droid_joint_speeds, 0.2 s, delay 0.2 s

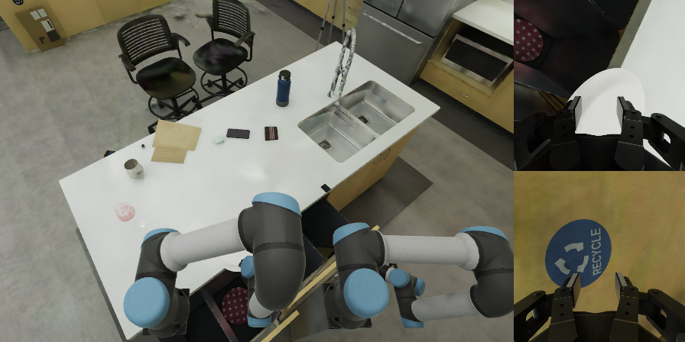R joints -274 1 105 -148 -58 -58, 247 -538 -131, 56 61 -57, -47 -33 -82, 40. L joints -271 -35 131 -152 -75 108, 192 43 68, 28 54 -79, 32 73 61, 40. Camera -127 4 1338, 55 -2 -84, -4 -100 0

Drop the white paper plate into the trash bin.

[0.00, 0.00, 0.00, 0.00, 0.00, 0.00, 0.52, -0.96, 0.68, -0.28, 0.65, 0.50, -0.25, 0.53]
